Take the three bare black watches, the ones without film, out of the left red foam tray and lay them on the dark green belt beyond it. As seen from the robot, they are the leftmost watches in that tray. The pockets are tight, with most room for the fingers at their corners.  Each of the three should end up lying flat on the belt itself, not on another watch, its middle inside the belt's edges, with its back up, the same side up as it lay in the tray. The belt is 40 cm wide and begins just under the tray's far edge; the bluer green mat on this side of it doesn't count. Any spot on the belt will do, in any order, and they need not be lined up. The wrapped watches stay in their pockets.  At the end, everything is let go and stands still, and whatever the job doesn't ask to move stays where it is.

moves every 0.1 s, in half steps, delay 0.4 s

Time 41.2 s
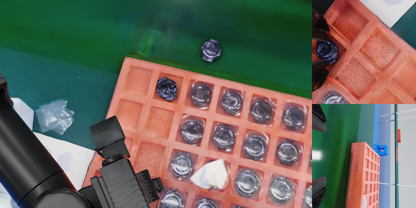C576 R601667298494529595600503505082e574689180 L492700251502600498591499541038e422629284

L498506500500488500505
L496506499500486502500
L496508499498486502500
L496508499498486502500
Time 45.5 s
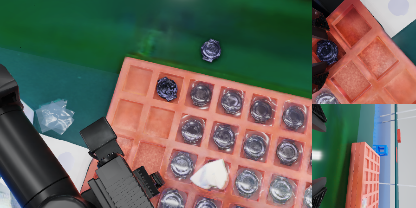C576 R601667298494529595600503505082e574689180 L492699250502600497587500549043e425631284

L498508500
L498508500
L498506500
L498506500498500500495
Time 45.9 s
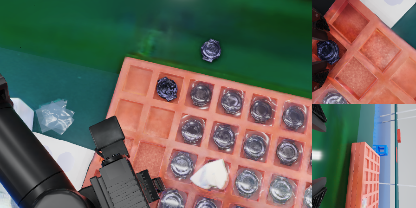C576 R601667298494529595600503505082e574689180 L492700251502600498591499541038e422630284

L498506500498498500495
L496506499498492502495
L494506499498488502505
L494506499498486502500
L492508499498486502500
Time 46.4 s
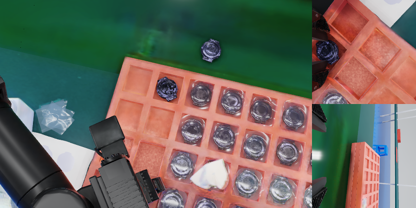C576 R601667298494529595600503505082e574689180 L492700251503600498591498540038e422630284

L492508497498486502500
L493508497498486502500
L493508497498486502500
L493508497499488504500
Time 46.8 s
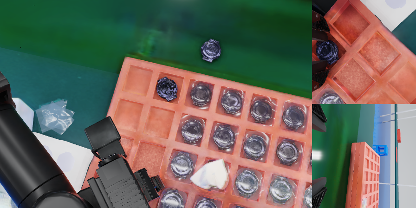C576 R601667298494529595600503505082e574689180 L492700251503600498588498548037e423631284

L493504497499492504500
L493502497
L496500499498500502514
L496498499498500502508
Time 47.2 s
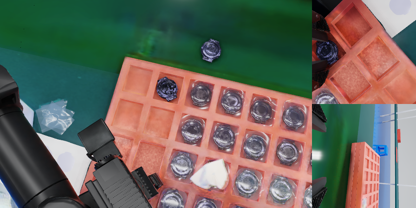C576 R601667298494529595600503505082e574689180 L492700251504600499583498556036e426631284

L498496500500504500505
L503494504500508500500
L501496504500506500500
L501498504
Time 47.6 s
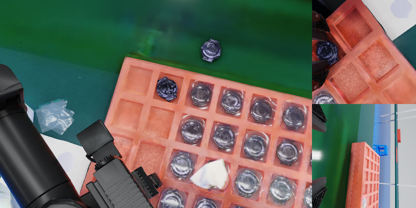C576 R601667298494529595600503505082e574689180 L492699251502600498582500557043e427631284

hold
hold
hold
L501504504
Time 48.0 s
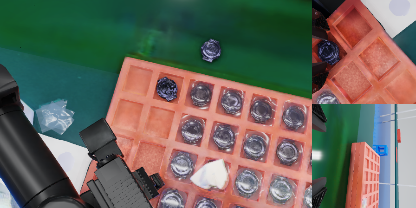C576 R601667298494529595600503505082e574689180 L492699251502600498585499553043e426631284

L501510504
L500512502
L498512500
L498508500
L498504500
L498504498
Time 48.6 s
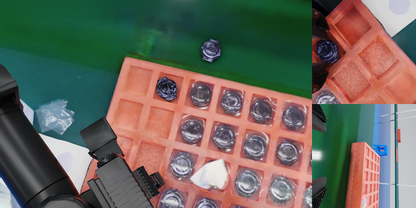C576 R601667298494529595600503505082e574689180 L492700251502600498584499553043e425631284

L496504499
L496504499
L496504499
L496504499
L496504499
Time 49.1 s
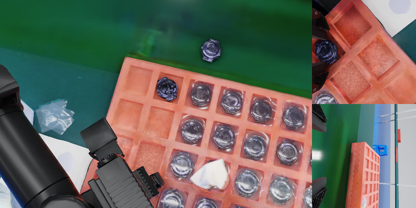C576 R601667298494529595600503505082e574689180 L492700251503600498585499553043e425632284

L496504499
L496504499
L496504499
L496504499
L496504499
L496504499
L496504499
L496504499
L496504499
L496502499
L496502499
L496502499
L496502499
L496502499
L496502499
L496500499
L496500499
L496496499
L498492500
L500492500
L502494502
L502496502
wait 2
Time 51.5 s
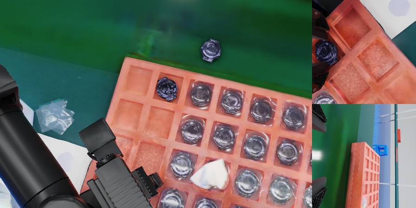C576 R601667298494529595600503505082e574689180 L491700251502600497584500554043e425632284

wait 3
L502500500502500500510
L502500500502500500510
L502504500500500500508
L500508500
L500510500
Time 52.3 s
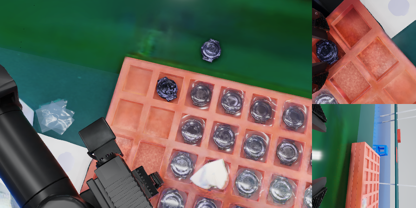C576 R601667298494529595600503505082e574689180 L492699251502600498584499554044e425631284

L500508500
L500508500500500502495
L500508500502500500495
L502506502
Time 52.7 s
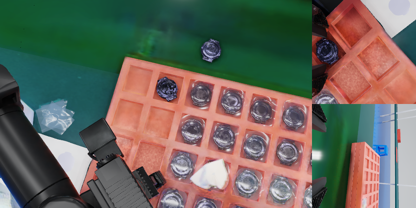C576 R601667298494529595600503505082e574689180 L492700251502600498584499554052e426631284

L502504502
L499504504
L497504505
L494504503
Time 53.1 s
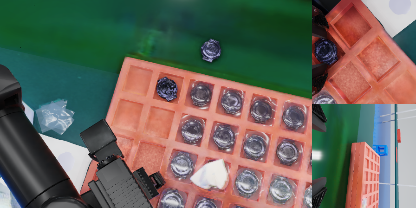C576 R601667298494529595600503505082e574689180 L492701251502600499584499554048e426632284

L492504501
L493504497
L493504495
L495506493
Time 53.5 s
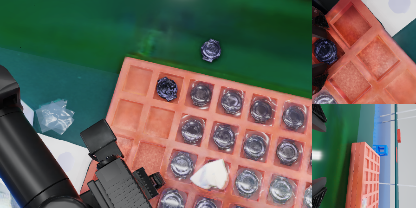C576 R601667298494529595600503505082e574689180 L492701251503600499585498553047e425632284

L499506492
L501504496
L501504496
L500504498
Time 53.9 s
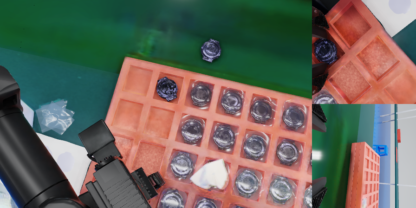C576 R601667298494529595600503505082e574689180 L492701251503600499584497554047e425632284

L496504501
L496504501
L498504498
L498504498
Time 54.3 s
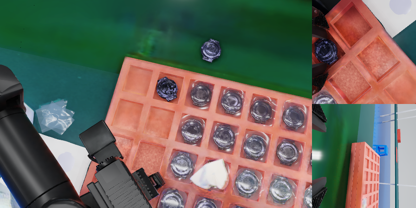C576 R601667298494529595600503505082e574689180 L492701251503600499584498554047e426632284

L498504498
L498504498
L498504498
L498504498
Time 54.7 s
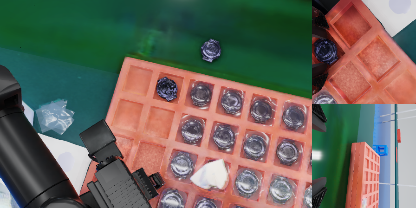C576 R601667298494529595600503505082e574689180 L492701251503600499584498554047e425632284

L498504498
L498504498
L498504498
L498504498
L498504498
L498504498
L496504501498500502495
L494504503498500502495
L498504498498500502495
L501504494500498502508
L499504496
L498504500
L498500500
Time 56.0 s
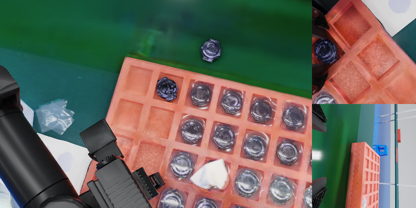C576 R601667298494529595600503505082e574689180 L492701251503600499585498553047e425632284

L500494502
L500484502
L502476502
L502466502500504498500
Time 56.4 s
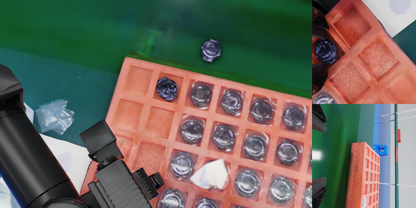C576 R601667298494529595600503505082e574689180 L492701251502600499584499554047e426631284

L502458502500510498500
L503470506502506498500
L503486504
hold
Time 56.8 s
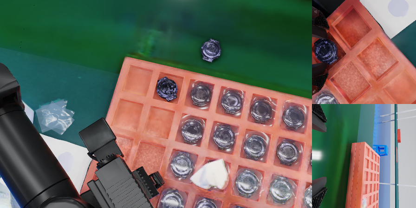C576 R601667298494529595600503505082e574689180 L492697251501600498585500552047e426630284

hold
hold
hold
L507500523
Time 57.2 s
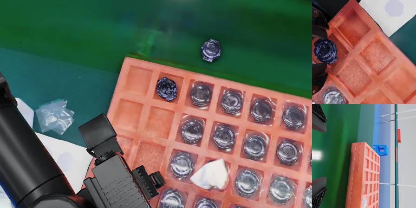C576 R601667298494529595600503505082e574689180 L492693251502600498587499550047e424628284

L515500546
L518500568500500502500
L518500572
L518500568
L517500566
L520500570e492488499
